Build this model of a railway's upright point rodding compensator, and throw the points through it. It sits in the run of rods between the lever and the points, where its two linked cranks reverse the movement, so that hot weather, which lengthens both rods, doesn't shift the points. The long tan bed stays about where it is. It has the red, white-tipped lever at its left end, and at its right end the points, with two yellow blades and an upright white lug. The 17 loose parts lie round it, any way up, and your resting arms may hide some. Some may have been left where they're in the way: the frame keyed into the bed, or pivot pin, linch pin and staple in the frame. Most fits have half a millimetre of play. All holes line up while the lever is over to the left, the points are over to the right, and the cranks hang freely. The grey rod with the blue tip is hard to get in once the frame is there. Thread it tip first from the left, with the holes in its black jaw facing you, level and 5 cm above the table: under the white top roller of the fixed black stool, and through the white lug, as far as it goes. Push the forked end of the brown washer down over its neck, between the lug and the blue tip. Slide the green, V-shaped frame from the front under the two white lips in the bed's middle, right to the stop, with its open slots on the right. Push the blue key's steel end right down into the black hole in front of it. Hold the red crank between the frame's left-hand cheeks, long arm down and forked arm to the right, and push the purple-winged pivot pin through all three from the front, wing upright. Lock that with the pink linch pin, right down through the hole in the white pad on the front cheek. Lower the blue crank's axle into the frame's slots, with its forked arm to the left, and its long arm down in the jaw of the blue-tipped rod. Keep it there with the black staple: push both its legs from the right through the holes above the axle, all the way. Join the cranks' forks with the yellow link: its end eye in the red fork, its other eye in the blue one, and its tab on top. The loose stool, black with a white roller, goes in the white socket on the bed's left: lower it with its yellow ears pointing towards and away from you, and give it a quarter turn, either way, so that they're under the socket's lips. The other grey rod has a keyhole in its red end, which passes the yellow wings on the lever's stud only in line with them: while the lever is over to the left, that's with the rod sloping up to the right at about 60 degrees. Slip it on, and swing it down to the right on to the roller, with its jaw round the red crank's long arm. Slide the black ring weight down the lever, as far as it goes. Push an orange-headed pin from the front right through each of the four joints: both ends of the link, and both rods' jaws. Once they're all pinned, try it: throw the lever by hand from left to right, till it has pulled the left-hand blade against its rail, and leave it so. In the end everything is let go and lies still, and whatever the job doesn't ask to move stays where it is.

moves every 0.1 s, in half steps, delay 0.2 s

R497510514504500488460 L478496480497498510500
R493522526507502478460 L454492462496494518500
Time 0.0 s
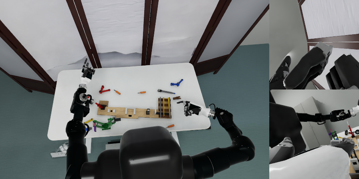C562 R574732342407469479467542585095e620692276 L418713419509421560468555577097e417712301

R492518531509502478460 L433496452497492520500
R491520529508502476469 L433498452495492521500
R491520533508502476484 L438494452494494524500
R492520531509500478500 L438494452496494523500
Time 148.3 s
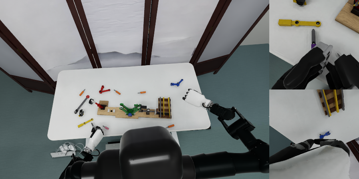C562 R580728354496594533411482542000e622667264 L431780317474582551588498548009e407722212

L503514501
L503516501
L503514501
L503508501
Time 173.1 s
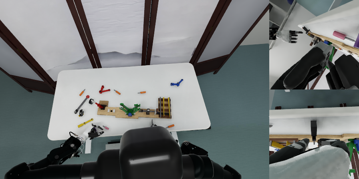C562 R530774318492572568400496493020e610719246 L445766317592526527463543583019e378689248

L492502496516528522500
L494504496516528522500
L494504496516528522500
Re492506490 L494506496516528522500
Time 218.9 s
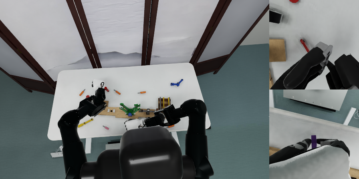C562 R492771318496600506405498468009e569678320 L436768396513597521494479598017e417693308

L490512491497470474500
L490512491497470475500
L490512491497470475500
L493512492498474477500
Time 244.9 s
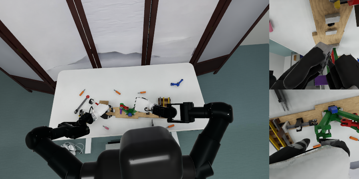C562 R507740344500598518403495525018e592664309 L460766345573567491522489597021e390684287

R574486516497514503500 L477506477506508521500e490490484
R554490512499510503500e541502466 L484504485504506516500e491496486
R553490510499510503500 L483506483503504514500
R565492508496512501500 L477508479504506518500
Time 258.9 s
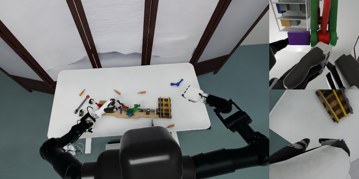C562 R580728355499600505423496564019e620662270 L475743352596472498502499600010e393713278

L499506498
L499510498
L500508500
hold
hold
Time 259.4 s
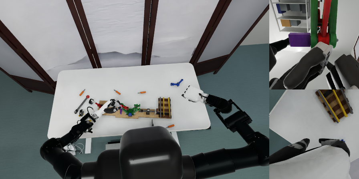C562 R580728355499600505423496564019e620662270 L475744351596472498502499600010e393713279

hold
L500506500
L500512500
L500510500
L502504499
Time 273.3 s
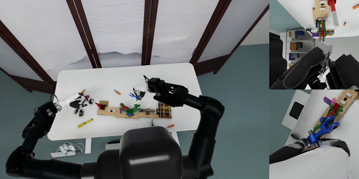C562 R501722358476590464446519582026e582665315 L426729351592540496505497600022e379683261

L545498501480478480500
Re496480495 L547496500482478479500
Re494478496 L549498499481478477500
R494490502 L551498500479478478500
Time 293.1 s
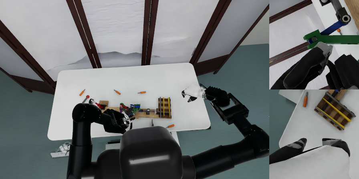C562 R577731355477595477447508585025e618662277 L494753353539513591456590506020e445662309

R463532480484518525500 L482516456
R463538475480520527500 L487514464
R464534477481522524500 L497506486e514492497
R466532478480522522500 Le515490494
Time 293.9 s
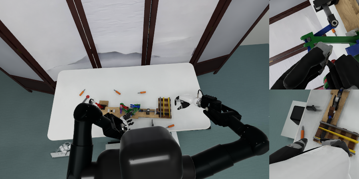C562 R566743349439573469470515594025e618666280 L492755347539513591456590506020e447662309

R477522483478524521500
R477520485480524520500
R479520482479524518500
R481518483477524519500
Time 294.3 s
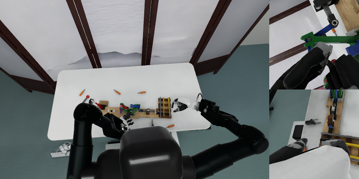C562 R562746347425559472483524596025e618668281 L492755347539513591456590506020e447662309

R481518483477524519500 Le509494497
R484518485477524519500 Le509494497
R486516484477524519500
R488516485476524517500
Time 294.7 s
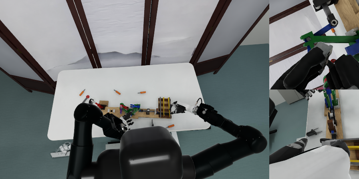C562 R559749345412543479496537593025e618670282 L491755347539513591456590505020e447661309

R486516484475524518500
R486516484475524518500
R487516483475524518500
R490514484475524518500
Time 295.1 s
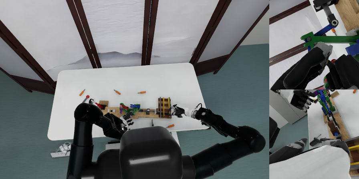C562 R557753343404527490506553584025e618672282 L492755347539513591456590506020e448661309

R490514484474524516500
R488514485474522516500
R487512483475522518500
R487512483475522518500
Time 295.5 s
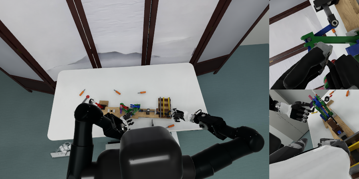C562 R555756340401512507514571569025e618674283 L492755347539513591456590506020e448661309

R489512483474522516500
R490512484474522516500
R488510485475522518500
R488508485475522518500
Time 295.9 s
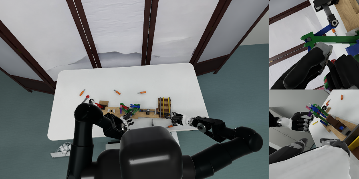C562 R553759337403502523514584552025e618675283 L492755347539513591456590506020e448661309

R487508483473522519500
R486506486473522520500
R486506486475520520500
R487504488475520518500
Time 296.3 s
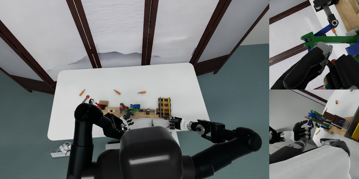C562 R552761335408496538511593535025e618677283 L492755347539513591456590506020e448661309

R485504488475520520500
R486502490475520520500e504516492
R488504490473522520500e504514492
R492510484473522519500
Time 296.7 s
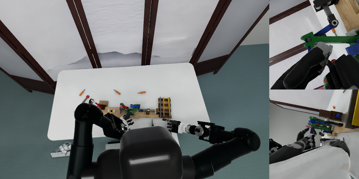C562 R549762332417491555499599515025e618679283 L492755347539513591456590506020e448661309

R489504487475520520500
R486500490473520520500
R486500492473522520500
R487500494476520522500
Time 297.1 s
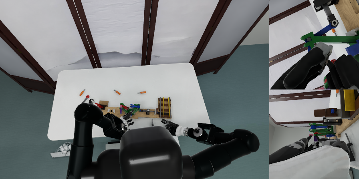C562 R547764329430493571486599496025e619682282 L492755347539513591456590506020e448661309

R488500491476520522500
R490502495475522520500
R487500494476520522500
R487500494476520522500
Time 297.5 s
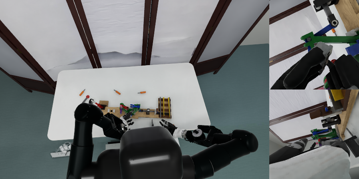C562 R546765328442497581472594483025e619683282 L492755347539513591456590506020e448661309

R490500495476522522500
R490500495476520522500
R490502495476520522500
R490502497478522521500
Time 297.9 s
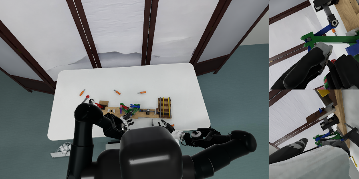C562 R543765326456505590454585473025e618686282 L492755347539513591456590506020e448661309

R489502498476522522500
R490502495476520522500
R490504495476520522500
R490506497476520522500
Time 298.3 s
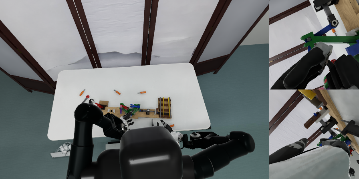C562 R541766325471517594435569468025e618688282 L492755347539513591456590506020e448661309

R490504497476520522500
R492506495476520522500
R491506493476520522500
R489508493473520520500
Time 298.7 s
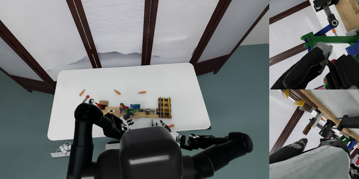C562 R539767325483531593421552468025e618691282 L492755347539513591456590506020e448661309

R489508493473520520500
R487508494476520522500
R488510491476520522500
R486512490474520522500
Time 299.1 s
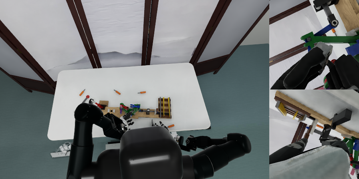C562 R538768324491545589411536472025e618694281 L492755347539513591456590506020e448661309

R485510488474518522500
R481510488474518522500e500528477
R481512490475516520500e500532472
R491518480481510513500
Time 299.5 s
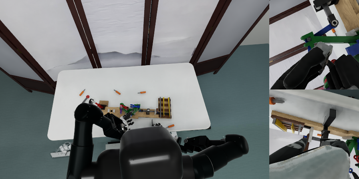C562 R534770323495560580403517482025e617698280 L492755347539513591456590506020e448661309

R492510490488506509500
R490506497490506508500
R489506500492506507500e499520479
R489506498489506506500e499524473
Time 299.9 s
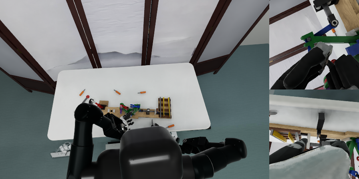C562 R532772321495569572401506487025e617702277 L492755347539513591456590506020e448661309

R491516486487506505500
R490510491490504508500
R493502498495502504500
Re500508487
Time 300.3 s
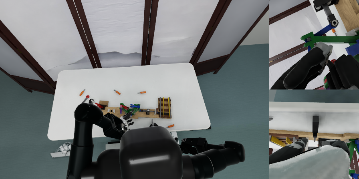C562 R530773320494574567400501491025e617705274 L492755347539513591456590506020e448661309

R499496503e500506487
R500504494
hold
hold
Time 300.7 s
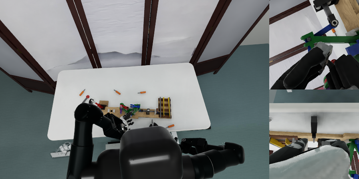C562 R529773320494574567400500492025e616707272 L492755347539513591456590506020e448661309

R499498504
hold
hold
R501508504
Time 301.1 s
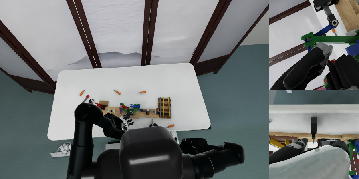C562 R529773320494575566400499492025e616707272 L492755347539513591456590506020e448661309

R500518506
R499522504
R497520503e492526477
R499520503e493526470
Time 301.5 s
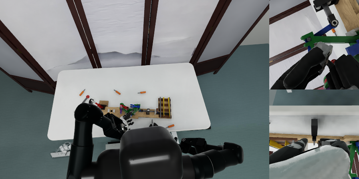C562 R530776321494574567400500492024e615709272 L492755347539513591456590506020e448661309

R501526491
R501518496
R498512501
R499512503e492520477
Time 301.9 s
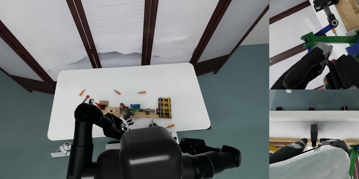C562 R529779322494574567400500492024e614712269 L492755347539513591456590506021e448661309

R499514503e492522471
R500518489
R499508492
hold
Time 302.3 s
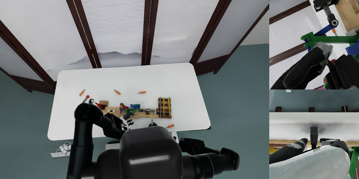C562 R529781323494574567400500492024e613715266 L492755347539513591456590506021e448661309

hold
hold
R500500500501498502478
R500500500501498502478
R503502501500500500493
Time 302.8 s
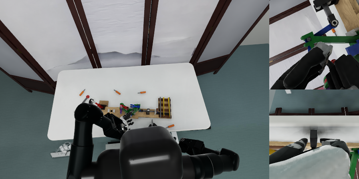C562 R529781322493574567400499491012e613716266 L492755347539513591456590506021e448661309

R501500502500500500493
R501500502500500500493
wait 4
R500482500
R500466500
R500456500
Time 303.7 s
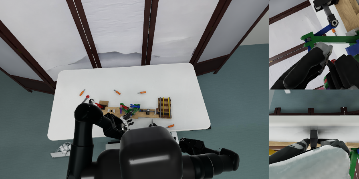C562 R529780322493574566400499491012e613715265 L492755347539513591456590506021e448661309

R502456499e511486479
R502474499e505496479
R499500485
R499504492
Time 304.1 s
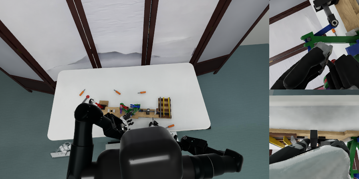C562 R529773324493574567400499491012e615712264 L492755347539513591456590506021e448661309

R499502496
R499500496
R499500496
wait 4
R496494501505494492493 L474510486491502499500
R493488505512490485493 L449518472483506495500
R491482512513490484493 L437518472483504495500
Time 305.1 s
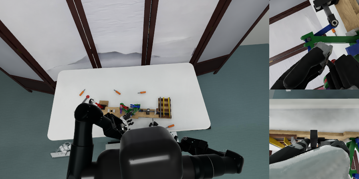C562 R529773322494574567401502489012e615712264 L490756345540515590456590504021e445660308

R492482514515486482493 L437506468482506485500
R491480516520482478493e496504508 L438496463478508476500
R495484515515488484493e496508499 L451492477485502482500
R493490509510492488493 L450480493496500484500
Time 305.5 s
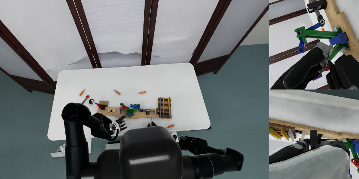C562 R528770324497566575404518480012e615711266 L479759337549524584465594494021e432657306

R493488511512488485493 L442472493500502483500
R491484516513486484493 L430468496499500481500
R494484517515486484493 L431470504505498485500
R494484517515488484493 L428472512511494494500
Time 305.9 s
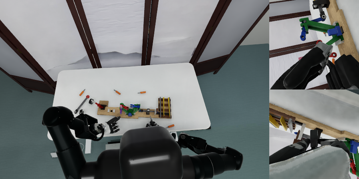C562 R528769325497561579407529475012e615712267 L469755335554521582474596492021e418654301

R494486517515488484493 L429474511509496497500
R492488514509492490493 L456482508506496498500
R491488512509492490493 L453486511507494502500
R492488514514488486493 L439488508508496504500
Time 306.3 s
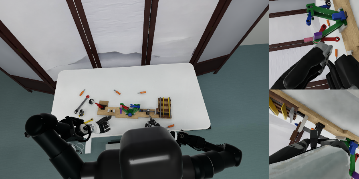C562 R527767328497554584414542471012e614711271 L456751336554515583479598497021e407652293

R493486515515486484493 L427484510510494505500
R493490511509492490494 L452486509508494504500
R492488514509492490494 L453488506506494504500e473498467
R493488515512488485494 L439492501505496509500e470496460
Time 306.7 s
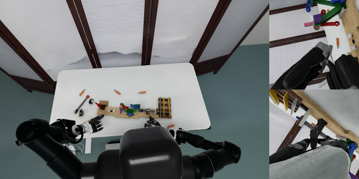C562 R527766331496546589422553468012e614711275 L443748337550512586475597501021e401650285

R492484518515486484494 L425490504507492508500
R492488514510492492494 L453490506506494504500
R491488512510492492494 L454492502505496507500
R495488515512488485494 L438494495504496511500
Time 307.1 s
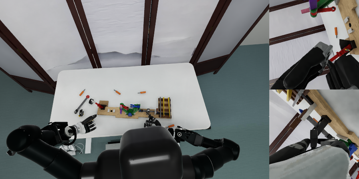C562 R526765333494541591429563467012e613710278 L433747337547512587470595503021e397649279

R494486517513488483494 L427490499507492512500
R492488514511492490494 L456490501507494506500
R491490512512490491494 L456488501505496507500
R494490513512488487494 L444490497503496509500
